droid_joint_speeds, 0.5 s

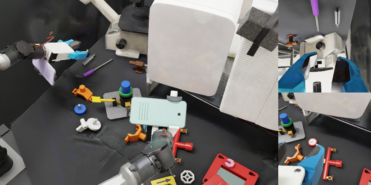R joints -17 63 -56 47 55 72, 353 -215 231, 74 33 -59, 43 -90 4, 66. L joints 14 96 -69 -40 27 13, 541 273 144, 81 -14 -57, 21 97 6, 38. Camera -191 -482 1119, 53 34 -78, 54 -84 0

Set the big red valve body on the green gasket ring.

[-0.52, -0.16, 0.08, 0.06, 0.14, -0.10, 0.51, 0.00, 0.00, 0.00, 0.00, 0.00, 0.00, 0.71]
